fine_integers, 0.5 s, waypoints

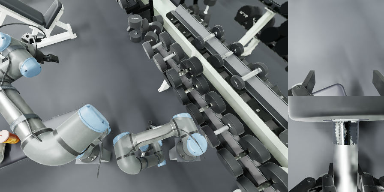R 49 -44 55, 1 -1 -100, -28 -96 1, 33. L 469 518 920, 46 -1 -89, 3 -100 2, 87. Camera -123 -35 1574, 47 -1 -88, -2 -100 0
4890,-4366,5508,31003,-4458,132,3341,46933,51842,92022,30394,561,7316,8736

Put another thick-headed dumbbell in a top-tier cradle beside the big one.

6610,-3051,21230,30652,-4911,-264,0,46931,51844,92009,30396,558,7322,8751
